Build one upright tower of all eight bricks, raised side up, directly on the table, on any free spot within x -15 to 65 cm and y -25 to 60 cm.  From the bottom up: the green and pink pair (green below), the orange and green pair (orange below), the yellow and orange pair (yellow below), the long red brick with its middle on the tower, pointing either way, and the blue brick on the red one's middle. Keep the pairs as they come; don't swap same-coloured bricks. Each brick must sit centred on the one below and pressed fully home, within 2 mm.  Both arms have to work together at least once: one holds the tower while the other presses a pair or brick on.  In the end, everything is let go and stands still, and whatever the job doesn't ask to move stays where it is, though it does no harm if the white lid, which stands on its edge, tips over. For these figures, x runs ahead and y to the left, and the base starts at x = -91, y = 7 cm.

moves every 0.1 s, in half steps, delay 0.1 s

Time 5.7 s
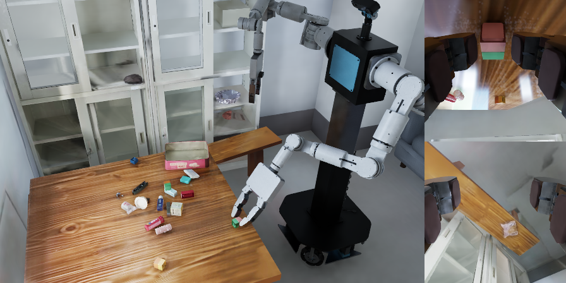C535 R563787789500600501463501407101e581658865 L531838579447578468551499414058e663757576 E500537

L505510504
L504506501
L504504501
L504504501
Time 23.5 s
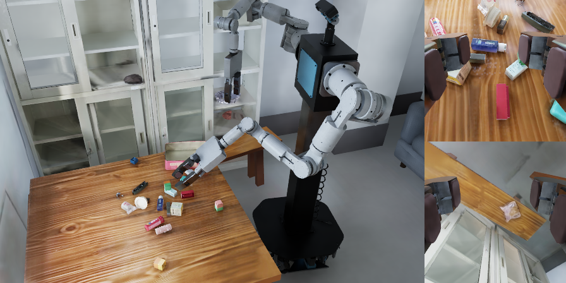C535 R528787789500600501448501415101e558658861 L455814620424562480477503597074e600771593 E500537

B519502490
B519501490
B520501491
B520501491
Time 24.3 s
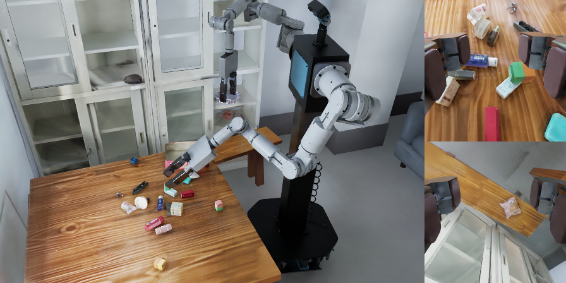C535 R521787790500600501445501417101e554658861 L443814623424562483480503598074e587771592 E500537

B519501490
B519501491
B519502491
B520502491
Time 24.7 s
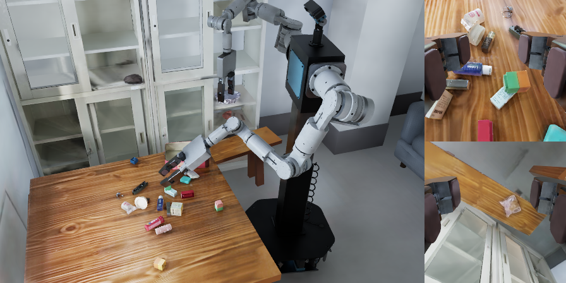C535 R518787791500600501444501417101e552658861 L438814625423562484482503598074e581771591 E500537

B520502490
B520501490
B520501490
B519501490
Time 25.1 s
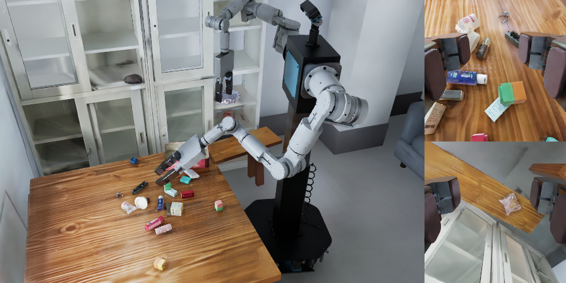C535 R515787791500600501442501418101e550658861 L432814627423562485483503599074e575771591 E500537

B519501491
B519501491
B519501490
B520501490
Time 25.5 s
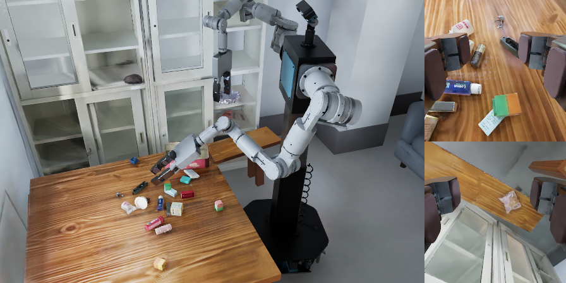C535 R512787792500600501441501419101e548658861 L426814628423562486485503599074e568771591 E500537

B520501490
B520502490
B520502491
B515501493
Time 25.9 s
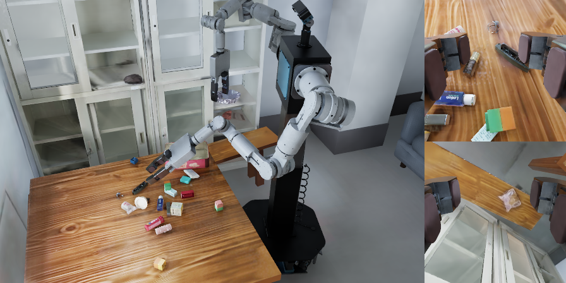C535 R509787792500600501440501420101e546658861 L420814631423562488487503599074e562771590 E500537

B510500495
hold
hold
hold
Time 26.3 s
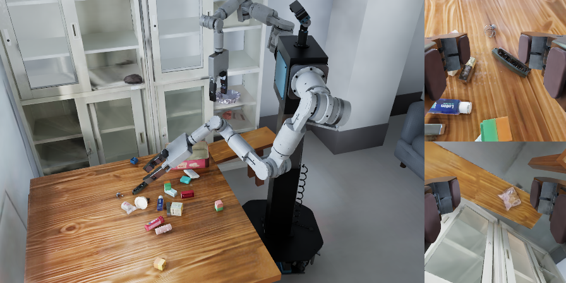C535 R507787793500600501439501421101e545658861 L417814632423562488487503599074e559771590 E500537

hold
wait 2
L508496498512494497500
L516492499524490493500
L518490499537484488500
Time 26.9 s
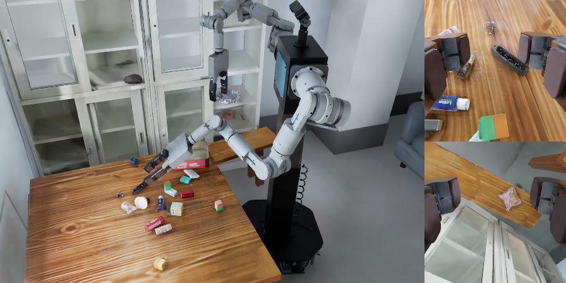C535 R507787793500600501439501421101e545658861 L419813632424565491484495599074e559771591 E500537

L520490499547476483500
L520490497553472481500e480486497
L520492495553470479500e473484484
L523492485549468477500
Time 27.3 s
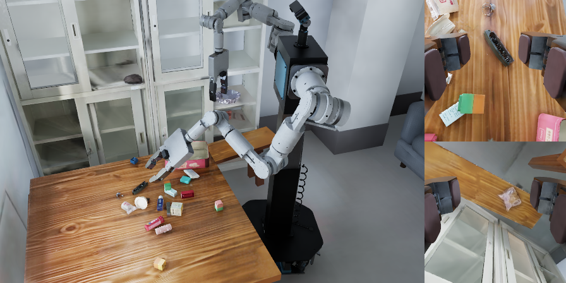C535 R507787793500600501439501421101e545658861 L424813631436577504462464585074e557769592 E500537

L529492486547466475500
L535496486548464471500e474480499
L537498486546464468500e471478484
L535498480540462468500
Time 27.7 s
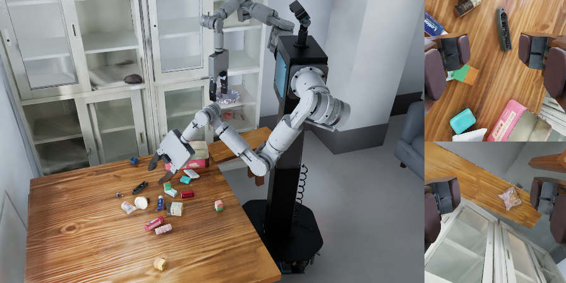C535 R507787793500600501439501421101e545658861 L432813629451585518433450555074e552765593 E500537

L535500482538460466500
L535504490538460464500e465470488
L529504490536460462500e461466474
L523508485530460460500
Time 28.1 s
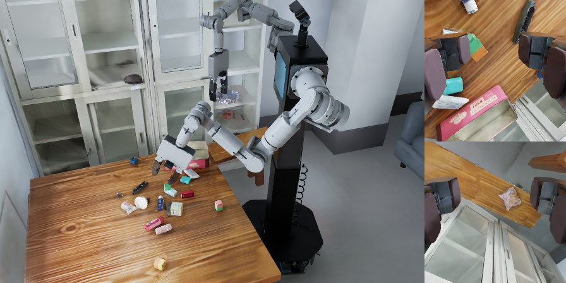C535 R507787793500600501439501421101e545658861 L440815627468590531409462517074e545759591 E500537

L521508489528460458500
L516510499524466461500e459456478
L510512499518470467500e464460470
L506514494512476473500
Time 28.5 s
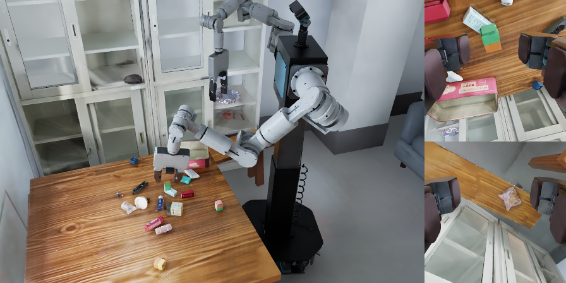C535 R507787793500600501439501421101e545658861 L445817626485590541401490487074e537751589 E500537

L502510502509482480500
L498504502505490490500
Le495494490
Le499498490
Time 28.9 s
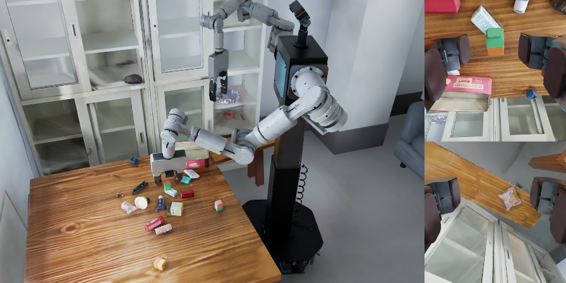C535 R507787793500600501439501421101e545658861 L445819626490589544402499478074e534747587 E500537

hold
hold
hold
L497516510500496500485
L497534520502490498485
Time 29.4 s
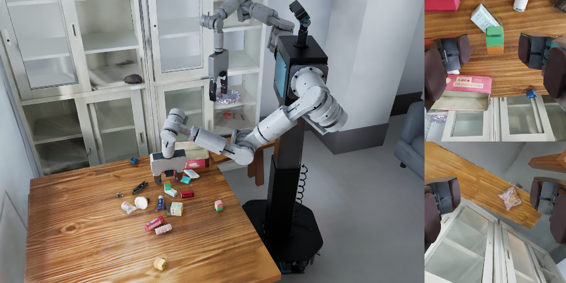C535 R507787793500600501439501421101e545658861 L444820626489589544403499477056e534747587 E500537

L497546526502492498500
L495548526500494500500
L499542520e509514488
L499536518e505508478
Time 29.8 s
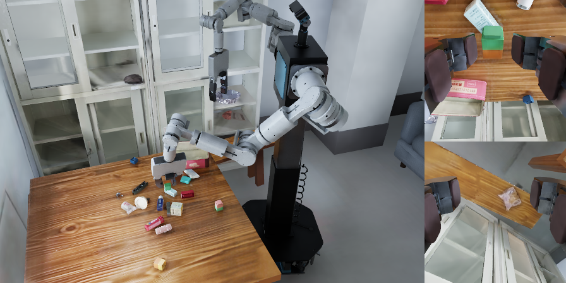C535 R507787793500600501439501421101e545658861 L443828632487589544404500472057e537750588 E500537

L500526508
L500516506
L500506504
hold
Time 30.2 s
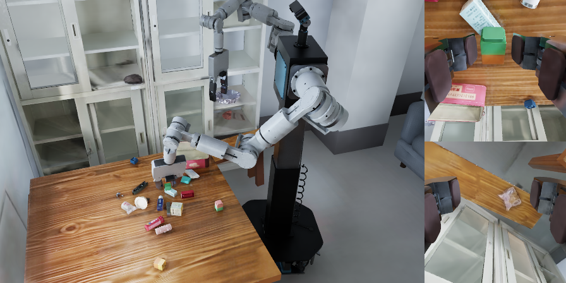C535 R507787793500600501439501421101e545658861 L443832633487589543404500472059e537752586 E500537

hold
hold
hold
hold
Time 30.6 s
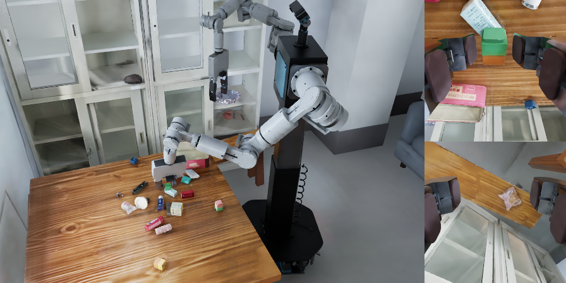C535 R507787793500600501439501421101e545658861 L443833633487589544404500472058e538752586 E500537

hold
hold
hold
hold
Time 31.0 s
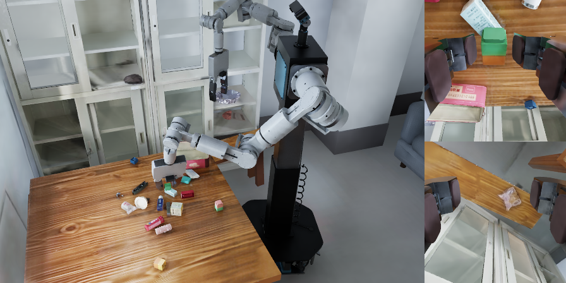C535 R507787793500600501439501421101e545658861 L443833633487589544404500472056e538752586 E500537

hold
hold
hold
L500500500500500500479
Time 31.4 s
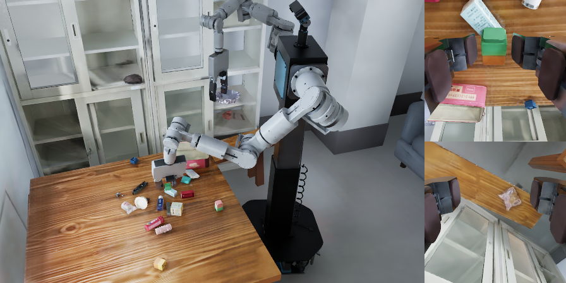C535 R507787793500600501439501421101e545658861 L443833633487589544404500472057e538752586 E500537

L500500500500500500480
L500500500500500500507
hold
hold
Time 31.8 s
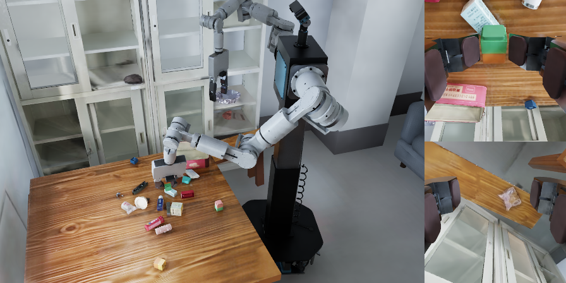C535 R507787793500600501439501421101e545658861 L443833633487589544404500472037e538752586 E500537

hold
hold
hold
hold
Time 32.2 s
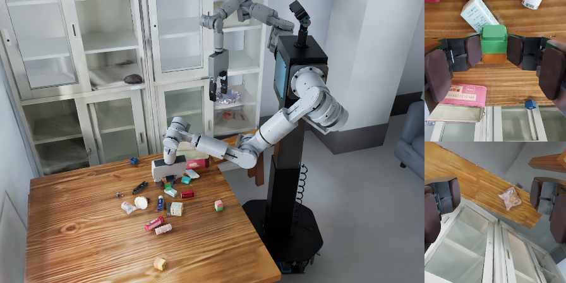C535 R507787793500600501439501421101e545658861 L443833633487589544404500472035e538752587 E500537

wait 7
L504476498
L508452494
L521438487501518512500
L535434480503536522500e521522453
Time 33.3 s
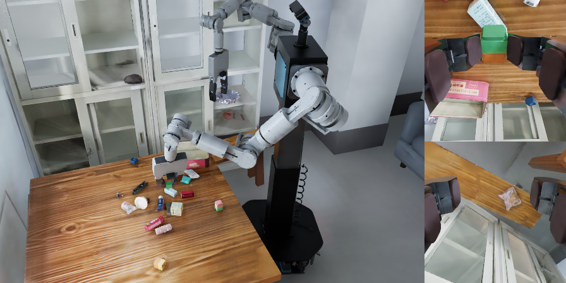C535 R507787793500600501439501421101e545658861 L445824633487588545402496478036e539753584 E500537

L548448470502548530500e535534436
L552460467500556538500
L554474465500556540500
L556480467500554542500
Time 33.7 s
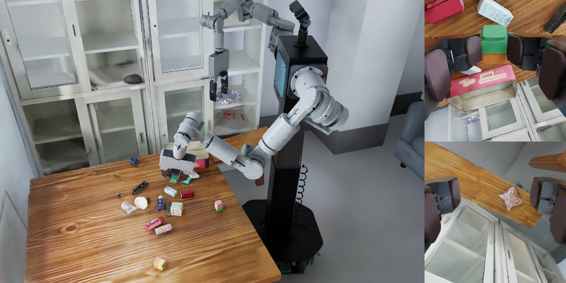C535 R508787794500600501438501421101e546658862 L455814627483584552406470518036e547760573 E500537

L554486463500554544500
L550488462500554544500
L544492458498552544500
L540496456496550546500
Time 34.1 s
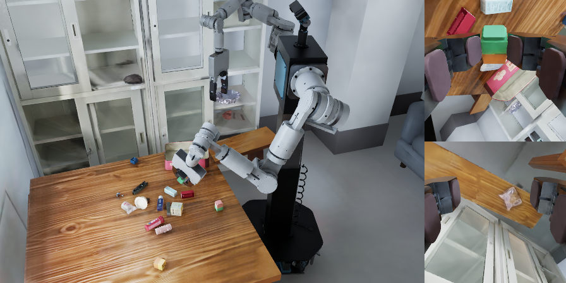C535 R508787793500600501439501421101e546658862 L466811620479578559437443552036e560766560 E500537

L538498452496550548500e562516455
L536500452497550550500e562514459
L536502452495546550500
L539504450493544550500
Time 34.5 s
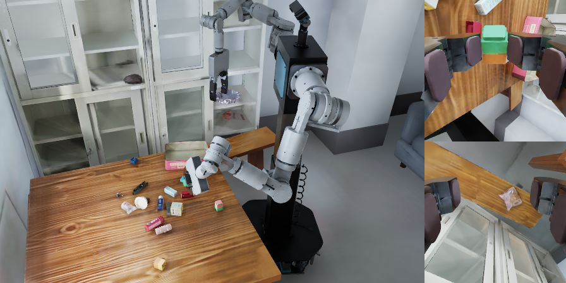C535 R508787794500600501439501421101e546658862 L473810611475571566487430570036e573769550 E500537

L545504450493544552500
L546506452493542552500
L552510457493540552500
L558512459493540554500e568512495
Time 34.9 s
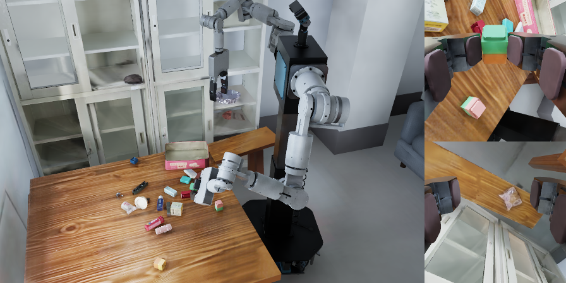C535 R508787794500600501439501421101e546658862 L483810602471563572539439569036e588770544 E500537

L564514465493538554500e570514507
L566514471493536556500
L569518481491534556500
L573520488489534556500
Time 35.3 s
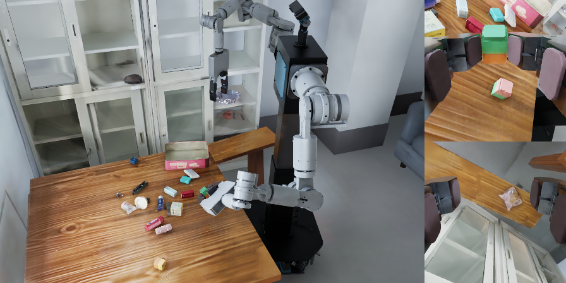C535 R508787793500600501439501421101e546658862 L496813596467554577578470555036e603772544 E500537

L568522497492528550500
L560524501494524544500
L546528504497514526500e532512534
L534530504497504510500e520512533
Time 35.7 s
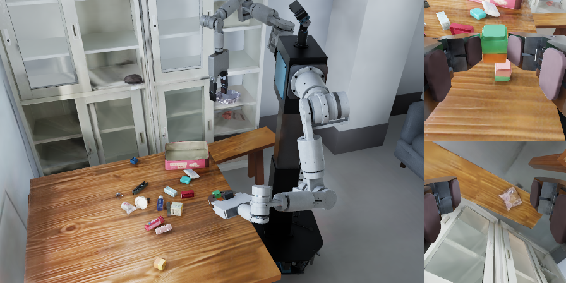C535 R507787793500600501439501421101e546658861 L509817596465548581592500540036e614774549 E500537

L516516505
L504504502
hold
hold
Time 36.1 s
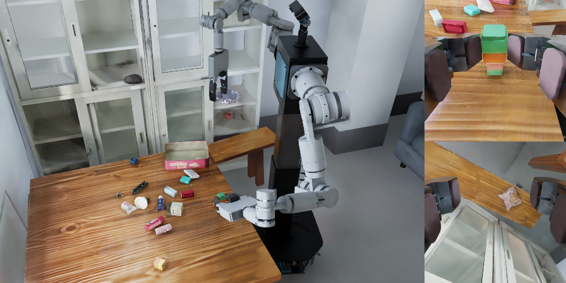C535 R507787793500600501439501421101e545658861 L512820596465548581592501539036e617776552 E500537

hold
L498504506
L497510512
L495516518
L493520520
L493518516
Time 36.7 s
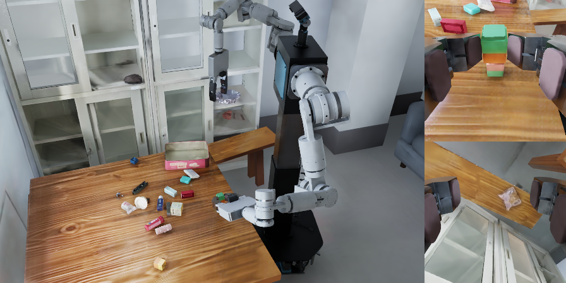C535 R507787793500600501439501421101e545658861 L510823599465548580592502540036e617776554 E500537

L495514512
L498508508e487506515
L500504504e487506515
hold
